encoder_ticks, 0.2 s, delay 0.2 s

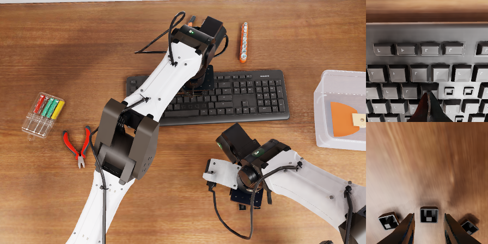R joints 34 89 42 -43 0 -41, 191 -121 24, 0 0 -100, 96 -27 0, 27. L joints -32 148 135 -73 -3 -32, 445 -8 35, 6 1 -100, 2 -100 -1, 0. Camera 27 35 897, 36 -2 -93, -3 -100 1
2435,3059,2527,1561,2053,1582,27,1686,3727,3582,1218,2018,1686,0

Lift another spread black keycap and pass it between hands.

2436,3085,2530,1568,2056,1583,27,1687,3742,3597,1209,2023,1686,0
